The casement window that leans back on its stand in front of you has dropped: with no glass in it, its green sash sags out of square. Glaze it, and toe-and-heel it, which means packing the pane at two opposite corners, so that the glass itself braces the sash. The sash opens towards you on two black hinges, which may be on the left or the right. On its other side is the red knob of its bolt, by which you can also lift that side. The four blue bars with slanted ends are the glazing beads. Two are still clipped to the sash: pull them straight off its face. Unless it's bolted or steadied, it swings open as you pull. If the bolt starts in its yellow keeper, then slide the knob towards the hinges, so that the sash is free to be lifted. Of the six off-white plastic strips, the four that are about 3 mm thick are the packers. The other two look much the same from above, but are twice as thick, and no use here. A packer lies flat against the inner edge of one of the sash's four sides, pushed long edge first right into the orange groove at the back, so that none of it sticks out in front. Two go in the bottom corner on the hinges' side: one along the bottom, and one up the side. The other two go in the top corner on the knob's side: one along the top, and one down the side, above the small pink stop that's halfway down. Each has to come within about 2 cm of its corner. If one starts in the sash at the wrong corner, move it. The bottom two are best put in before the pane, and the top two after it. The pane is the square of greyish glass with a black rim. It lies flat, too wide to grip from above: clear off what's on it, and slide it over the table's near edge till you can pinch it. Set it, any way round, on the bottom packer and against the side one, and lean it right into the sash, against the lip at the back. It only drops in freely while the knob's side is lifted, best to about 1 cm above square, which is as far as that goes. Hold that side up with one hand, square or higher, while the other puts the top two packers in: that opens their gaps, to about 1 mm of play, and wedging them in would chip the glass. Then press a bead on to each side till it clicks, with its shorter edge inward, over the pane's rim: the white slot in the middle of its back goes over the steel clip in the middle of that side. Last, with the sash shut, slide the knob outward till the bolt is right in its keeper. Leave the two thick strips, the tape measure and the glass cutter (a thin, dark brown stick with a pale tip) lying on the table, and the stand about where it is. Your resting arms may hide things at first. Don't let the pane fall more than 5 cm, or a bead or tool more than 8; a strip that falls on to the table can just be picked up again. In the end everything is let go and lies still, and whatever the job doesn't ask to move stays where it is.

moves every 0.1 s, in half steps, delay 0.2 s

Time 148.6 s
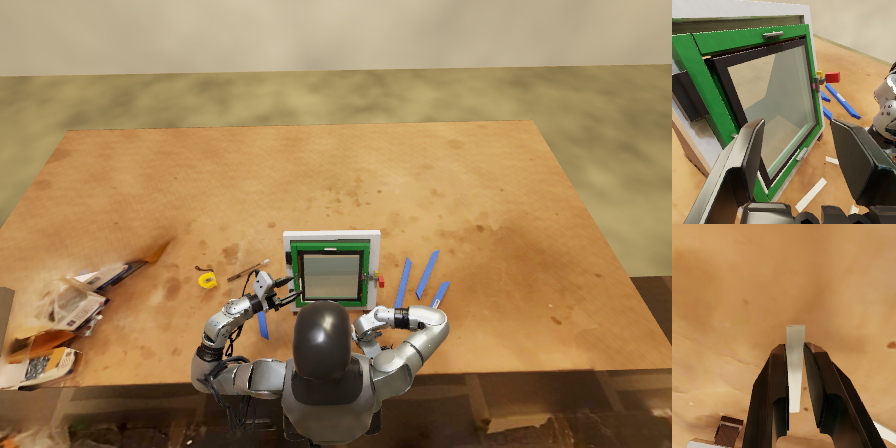C556 R523758303504600494408501461011e565699304 L475702332584521550554482417042e419711277

R499462492496502501490e503460508 L543508483544544525500
R499448492493502504490 L540510480547546526500
R498448488488502508490 L539510478549548526500
R489438499480504528490 L536514475549548526500
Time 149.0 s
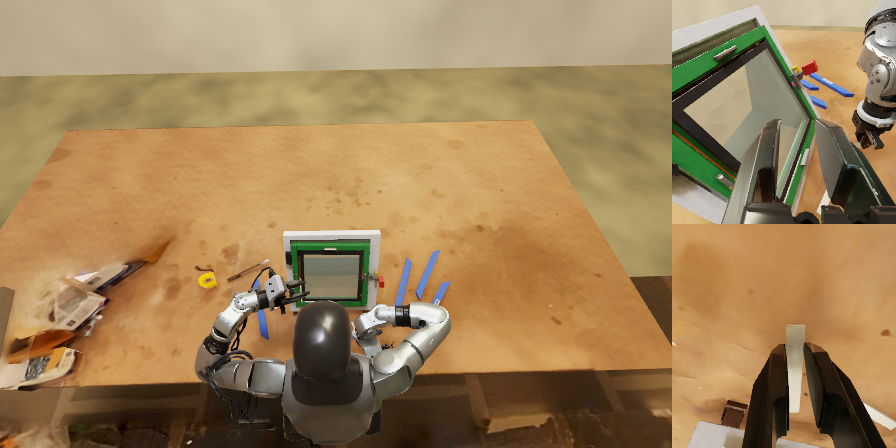C556 R523753304503600495408501462011e566695305 L482702329592523533532509406025e420711282

R482430502473504543490 L533516474551548525500
R473414507467508558490 L529520473550548523500
R463400509466510569490 L526522472550550523500
R451394511473512569490 L524524471550550523500
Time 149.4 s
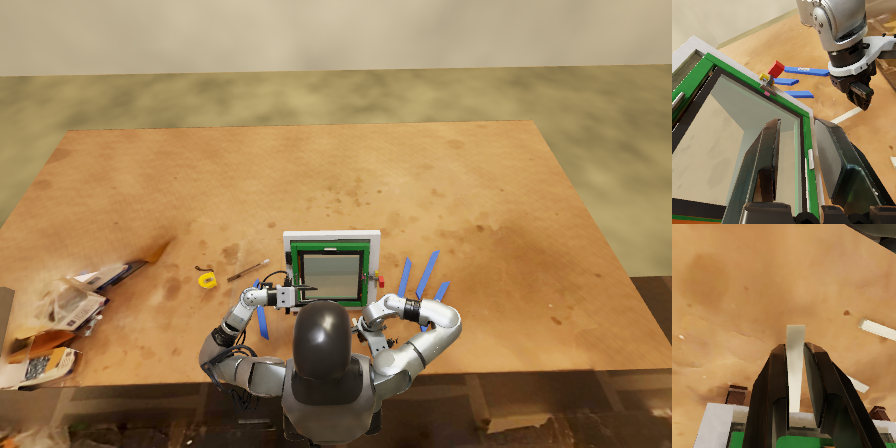C556 R521741304482597481408476467011e570687301 L489704324594531510495543410025e422711288

R443394511478514567490 L524526471550550523500
R441414507484510552490 L521530469550550521500
R446432510488510540490 L519530468550550521500
R464460506495504523490 L516532467550550521500
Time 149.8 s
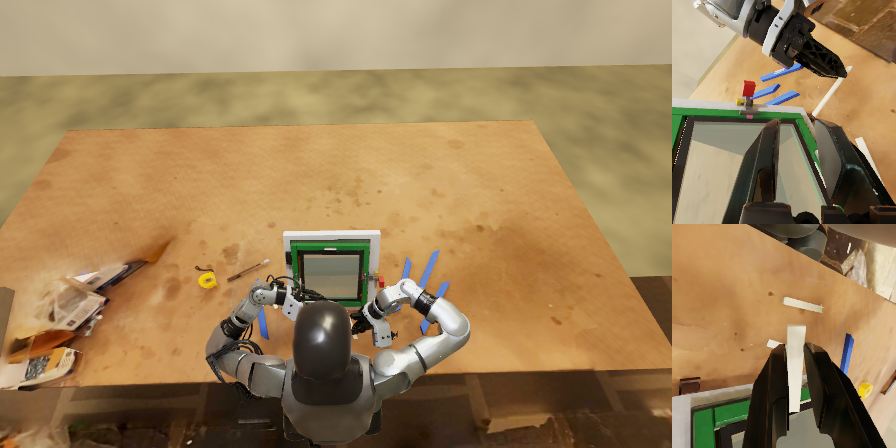C556 R512726306447580471422441480011e571684298 L493707319590543492463565433025e425712294

R483478506498504511490 L516530467550548521500
R494488506500504506490 L516530471540540518500e508484525
R496490506 L518530479532532512500e505480520
R498492505 L526534491517518507500
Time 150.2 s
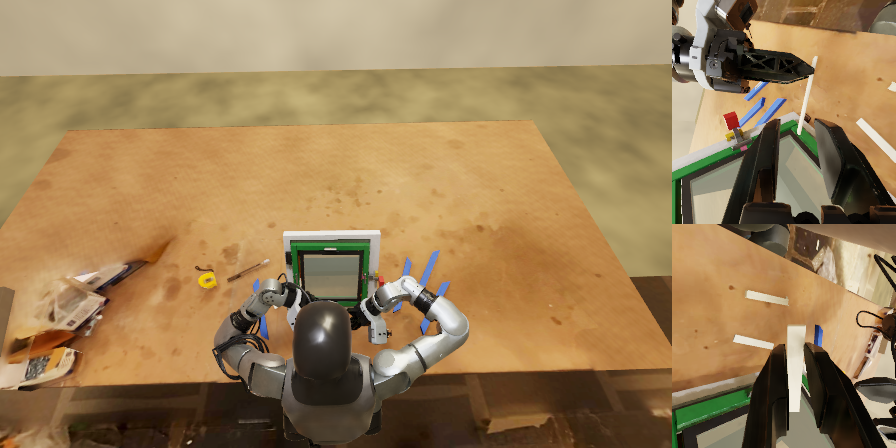C556 R508722306440574470427434482011e571684298 L496711314582555483443573462025e428713298

R498494505 L536534500509510501500
R498494505 L525522504
R498494507 L512510504
R499494504 L504500501
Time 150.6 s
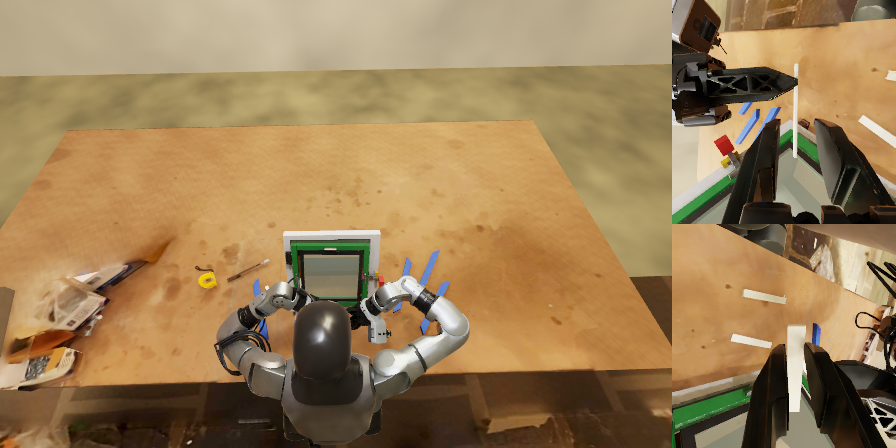C556 R508721306439573470428433483012e571684298 L500717313577560480436573476025e429712301

R499494504 L504498501e497492503
R499494504 L504496501
R498494505 L502496499
R498494505 L504496499
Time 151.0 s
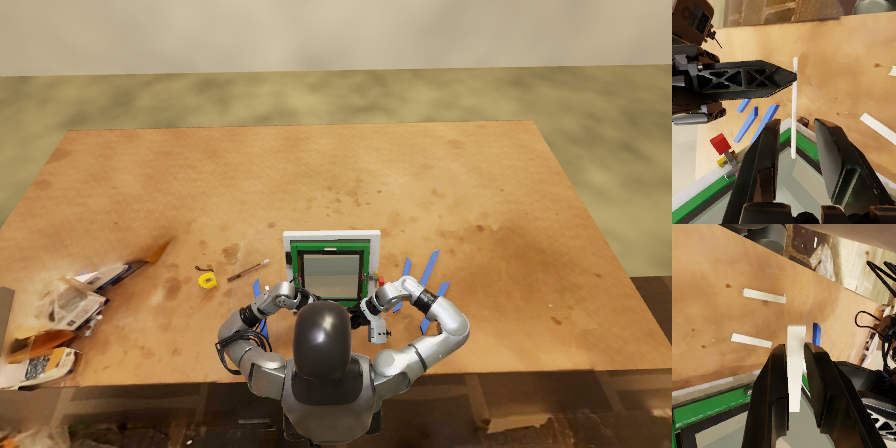C556 R508721306439573471428433483012e571684298 L501718313577561481436573476025e430712302

R499494504 L504496499
R499494504 L504496499
R499494504 L504494499
R499494504 L504494499
R498494505 L504494499
R498494505 L504496499
R499496503 L504496499
R499496503 L501496497
R499496503 L501496497
R499496503 L502496499
R499496503 L502496499
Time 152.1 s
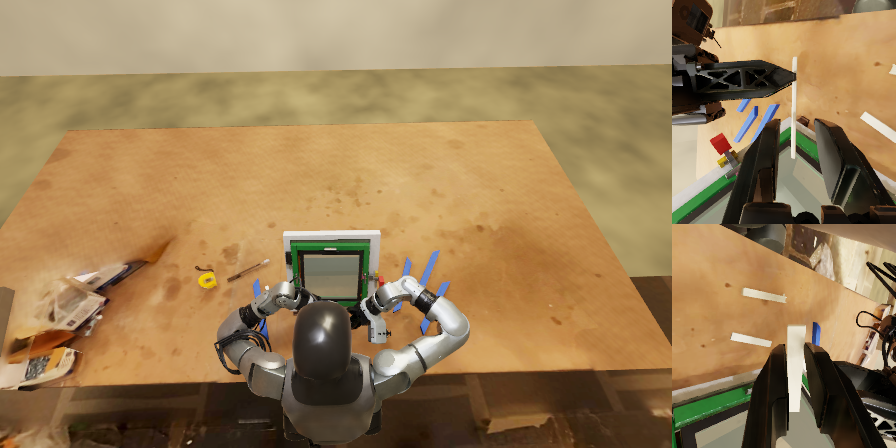C556 R508721306439573471428433483012e571684298 L501718313577561481436573477025e430712302

R499496503 L502496499
R499496503 L502496499
R499496503 L508504497
R499496503 L514510497
R499496503 L519518500500502500500
L519522500
L511516502
L505508502
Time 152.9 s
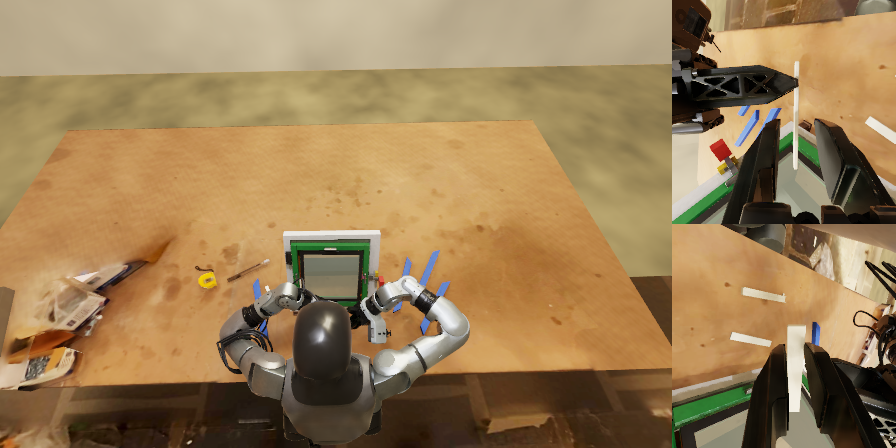C556 R508721306439573471428433483012e571684298 L503720313577560479436574477025e431713302

L501504502
hold
hold
hold
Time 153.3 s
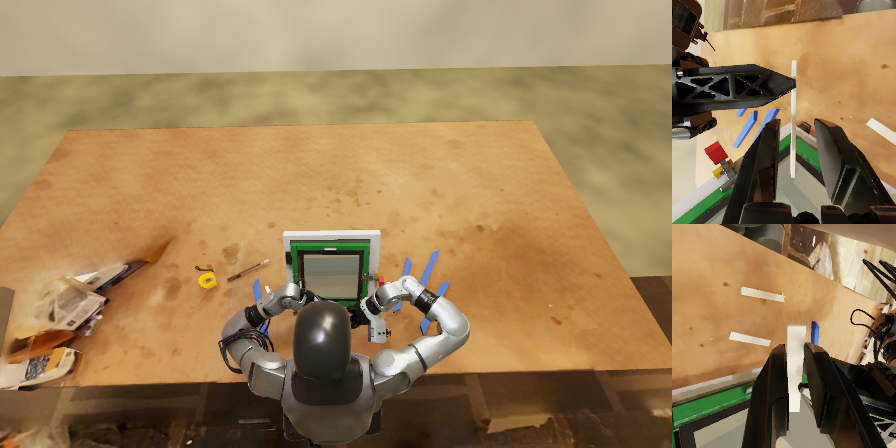C556 R508721306438573471428432483012e571684298 L504721313577560479436573477025e432714303

L501502502500498500476
L500502500500500500476
L502500499500500500490
L497504499
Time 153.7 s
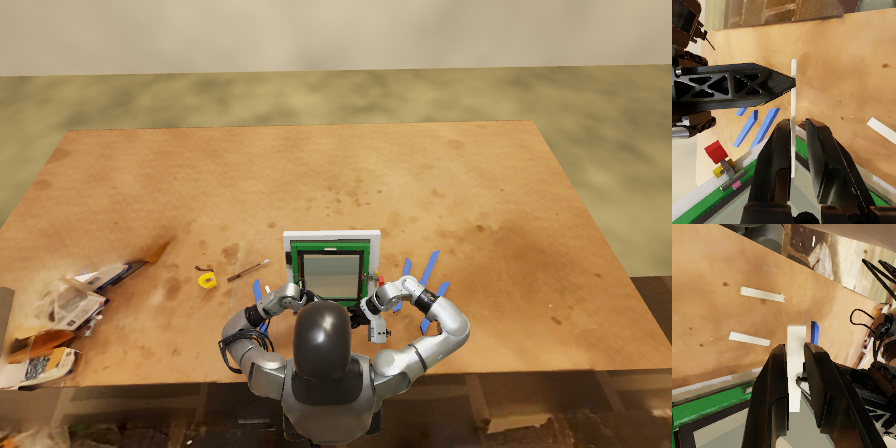C556 R508721306438573471428432483012e571684298 L505721313578560480437574477006e432714303

L497506499
L496506499
L497504499
L497504499
L497504499
L496504499
L497504499
L497504499
L497504499
L497504499
L497504499
L497504499
L497504499
L497504499
L497504499
R500500500500500500540 L497504499
R500500500500500500540 L497504499
R502502499499500498536
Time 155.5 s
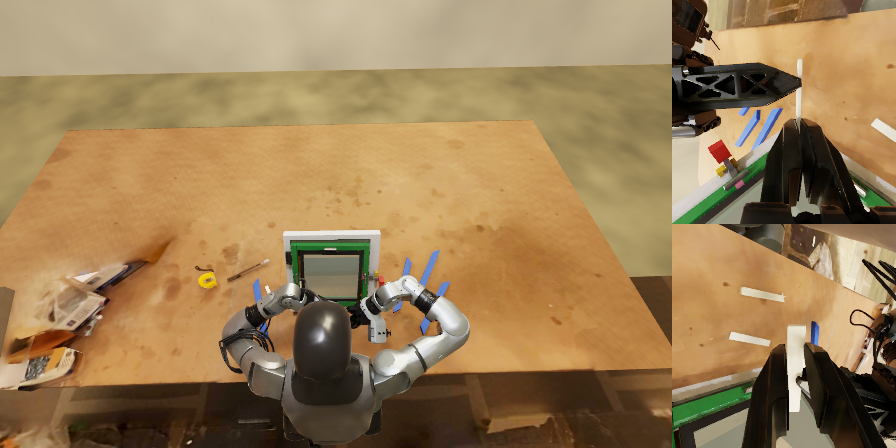C556 R508721306438573471428432483020e571684298 L504721313576561479435573477002e432714303

R502502499499500498516 L503496501
L501496502
hold
hold
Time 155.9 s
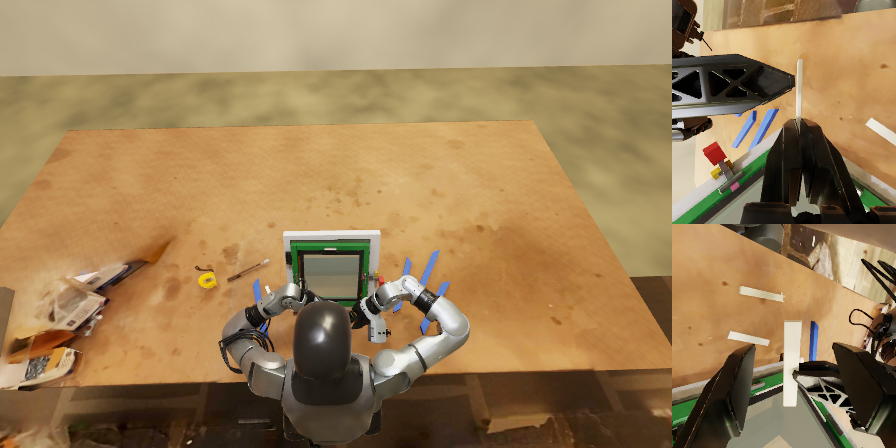C556 R508720306438573471428432483056e571683298 L504721313577561479436573477002e432714303

hold
R512488504
R523474511
R528470520500500517500
R526472527498500532500
R526482540502510542500 L509488508501496504499
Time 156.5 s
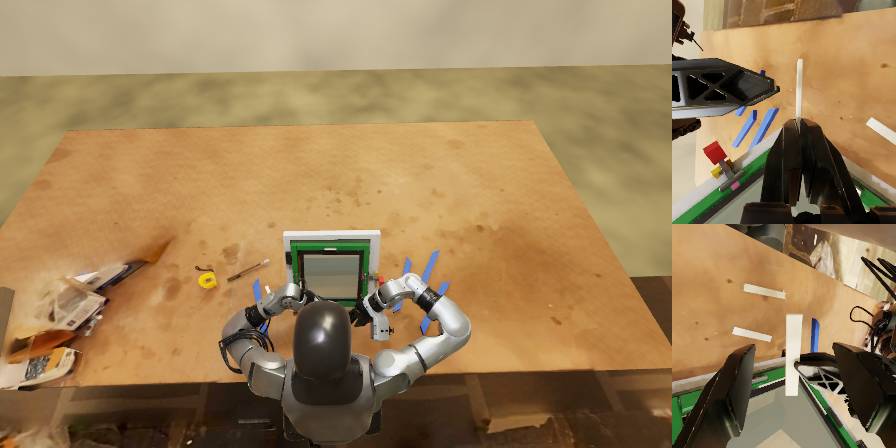C556 R510718308437573471429432484056e572683297 L504721313577561479436573477002e432713303

R523486547507518544500 L516476516504494507499
R523492549508530542500 L527462523507490514499e524454545
R521492550511538538500 L534458524508486518499e533440552
R525494549507546533500 L544456529517480524499
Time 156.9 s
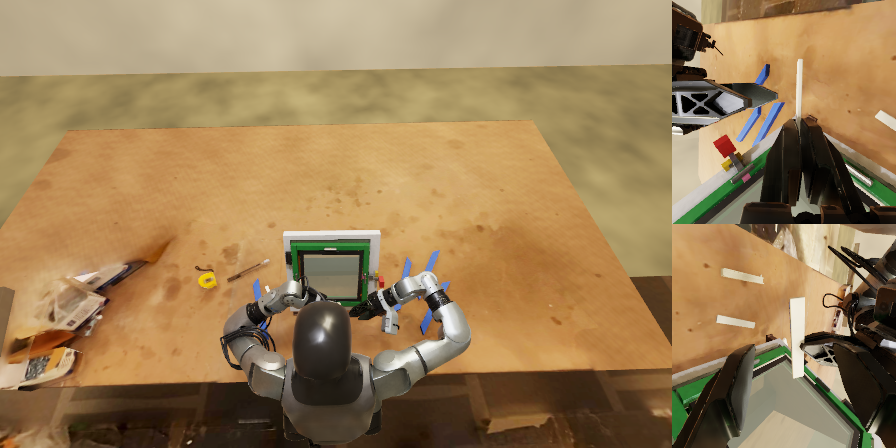C556 R515716315417551478449414494056e574690293 L507716316576564485435573479002e435709308

R528494550506554530500 L551458533522474528499
R535490552500560525500 L550470548538472536499
R540486548495562523500 L548482560546470537499
R546478548486560520500 L537494572554476541499e572400513
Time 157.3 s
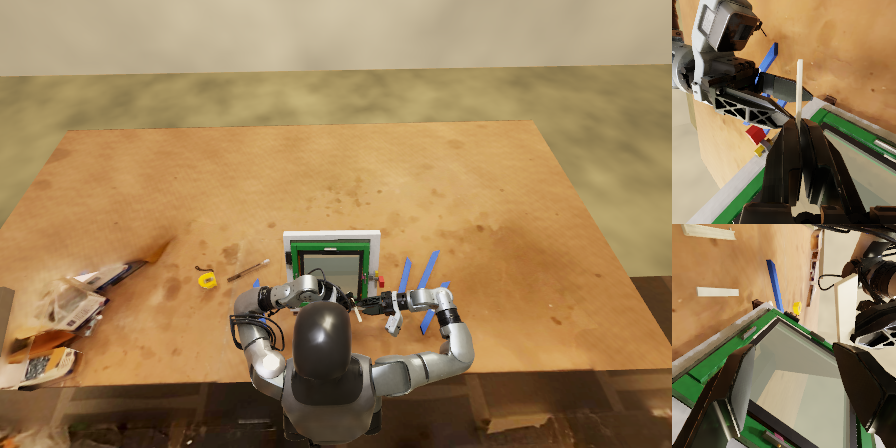C556 R519718321407536503465407509056e576697284 L515707320567574500427566483002e444696317

R550472548477560520500 L528496577557482542499e565406499
R552468548470556519500 L515496580554488547499
R555470544467552520500 L508494578553492550499
R542474543474536517500e500468494 L497486577550494555499
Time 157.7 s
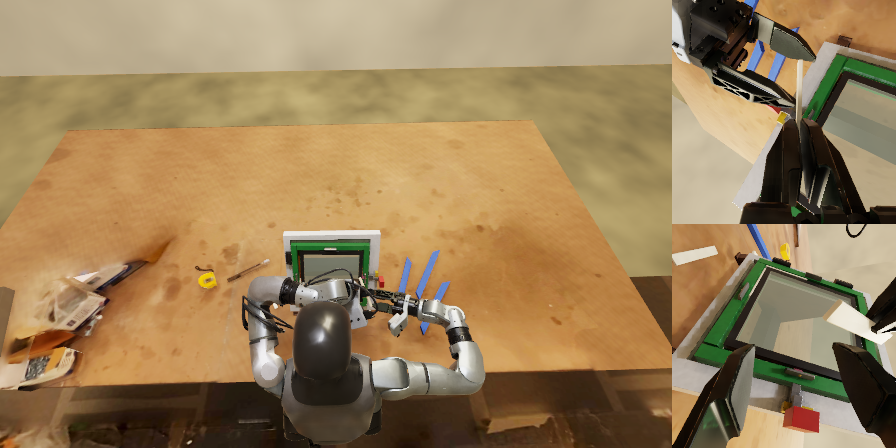C556 R528717328411529534482407532056e579695274 L523704329546583532414550496002e457679319

R532484538480524515500 L492480575549494557499e559438469
R518500534489508510500 L489478565541492552499e553444465
R510518528492498507500 L483482556533490546499
R503524528494490508500 L487500549518492528499
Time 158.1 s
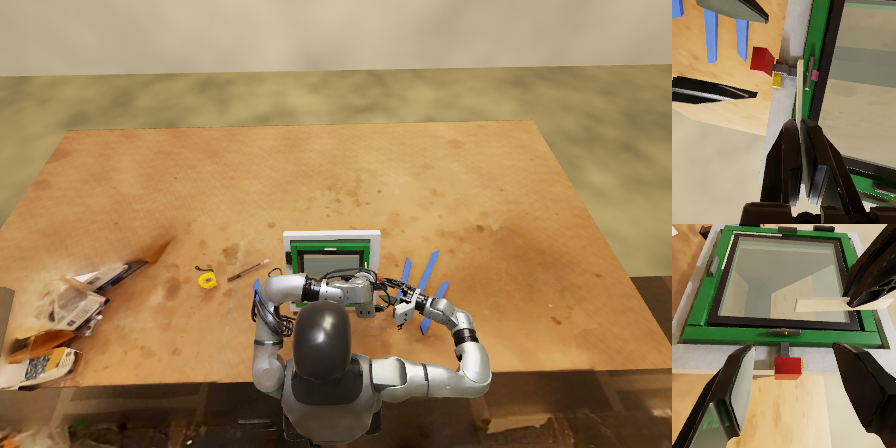C556 R536713336417527548499412548056e579691274 L524700341516578561401515507002e469669316

R505536528492488507500 L489508548511494513499
R506530517492492503500 L493504534508496504499e504494494
R505522502493496498500 L496498520507498502499e504490492
R504512494 L497496510
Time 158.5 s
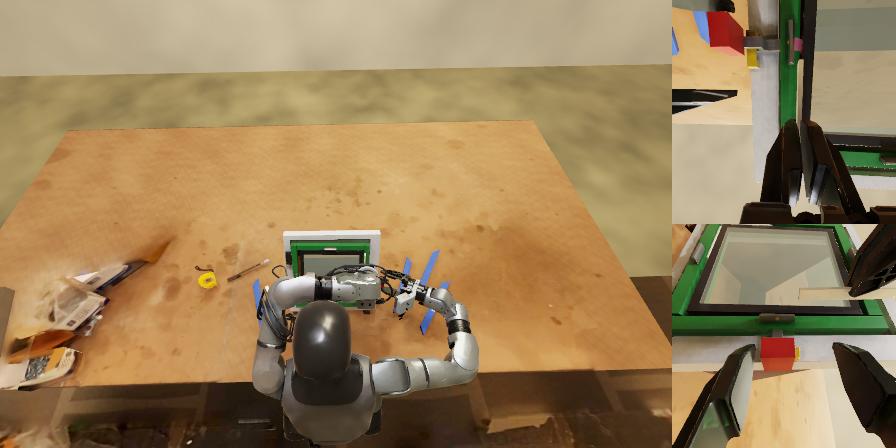C556 R536716342413523544501412548056e577698281 L523702347506575565400503505002e473666313

R501502496 L498498507
L498494507
R499498496 L498494507
R499498496 L498494507
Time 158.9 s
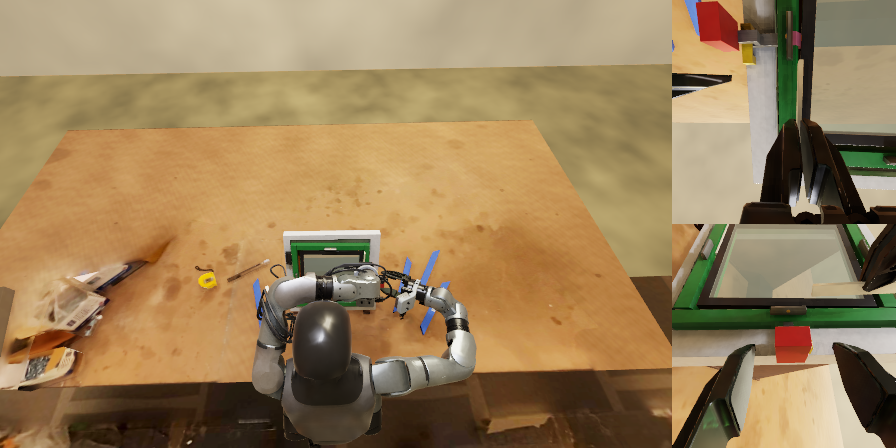C556 R536718342413525543500414550056e577699282 L523702348505575566400502505002e473665313

R499498496 L498494507
R497496499 L498494507
R499496498 L498494507
R499498498 L500494506
L499496504
L499496503
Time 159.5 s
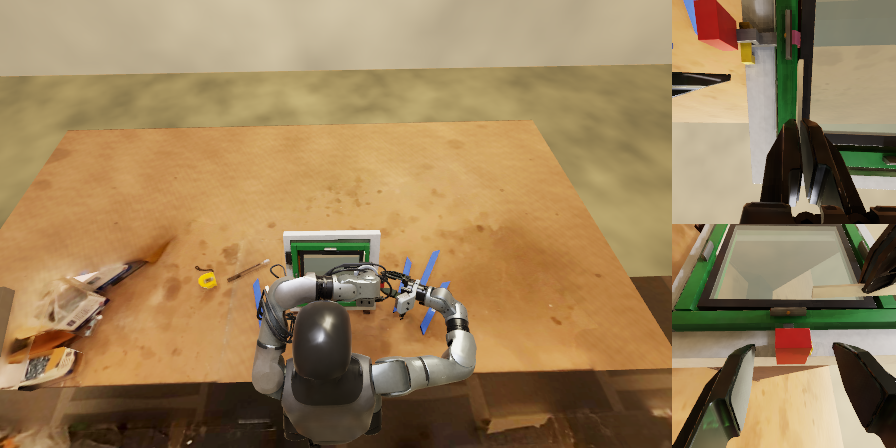C556 R536718342413525542500414550056e577699282 L522702348505574567400502505002e474665313

hold
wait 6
R498502501500500500460 L499502504
R497502499501500502460 L499502509500498500499
R498502501501500502460 L498504511
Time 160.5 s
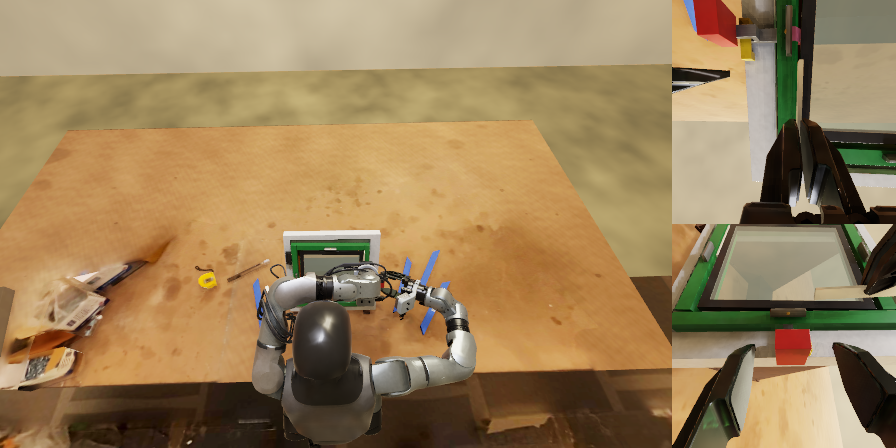C556 R536718342413525542500414550049e577699282 L522701349505574567400502504002e474665313

R499500503501500502477 L498506511499498498499
R499498503501500502479 L500508506e502492493
R499498503501502502479 L499504504e502490493
R491496503501502502479 L498506501
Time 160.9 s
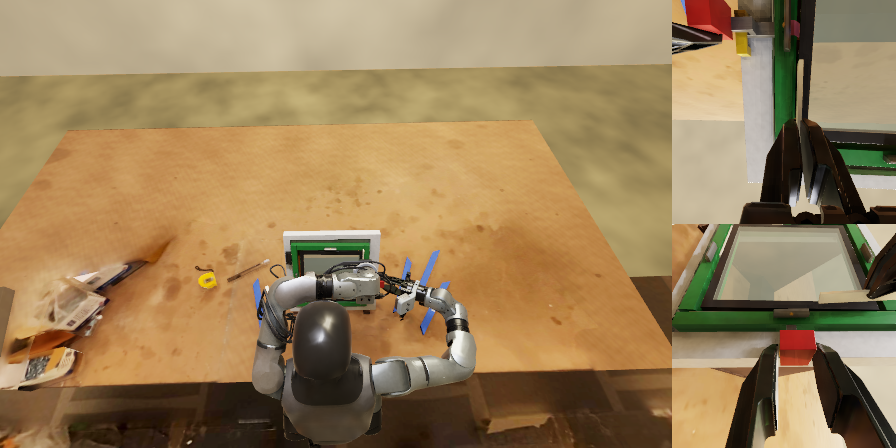C556 R536718341413525542499414550022e577699282 L522701350504574568400503503002e474665313

R482494504 L500508500
R478494503 L500504500
R479492505 L499504498
R486488509 L501504497
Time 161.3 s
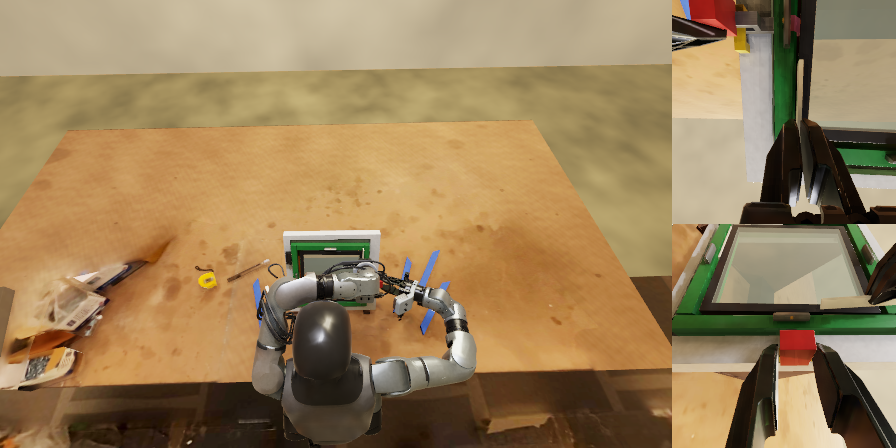C556 R534718341413525542499414550022e577699281 L522701351504573568400503503002e474664312

R493484511 L499504498e505488490
R494480513 L499504498e505486490
R494478515 L499506498
R497478516 L499510498
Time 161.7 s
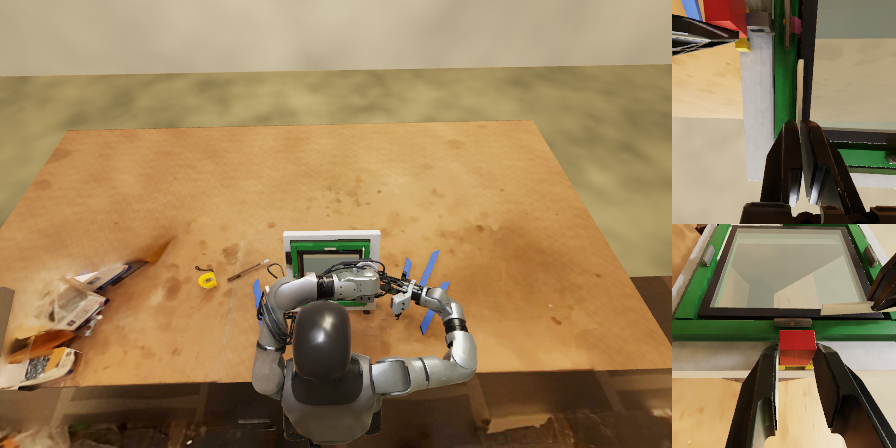C556 R533718342413526542498414551022e577698281 L522701351505573568400503503002e474663311

R497480516 L501508497
R496484514 L501506497
R498488511 L501506497
R497492510 L501506497
